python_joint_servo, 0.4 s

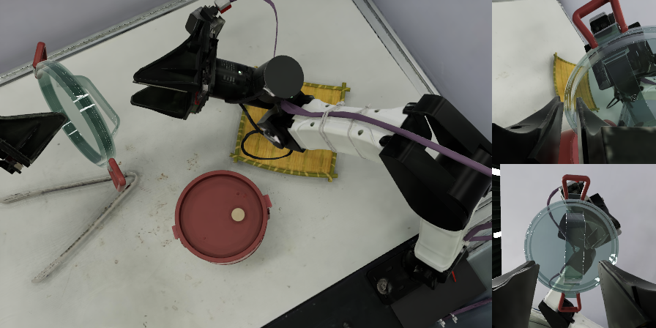R joints 22 116 67 73 -34 106, 434 2 303, 49 80 35, 16 32 -94, 60. L joints -2 104 81 13 58 -39, 461 133 284, 49 -87 -11, -56 -40 72, 12. Camera 158 2 775, 23 -14 -96, -48 -88 1
right.servo_j([0.381, 2.030, 1.173, 1.275, -0.589, 1.854])
right.gripper.move(0.060)
left.servo_j([-0.033, 1.813, 1.409, 0.223, 1.014, -0.675])
left.gripper.move(0.012)

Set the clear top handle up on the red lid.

left.servo_j([-0.046, 1.824, 1.413, 0.327, 1.040, -0.725])
left.gripper.move(0.000)
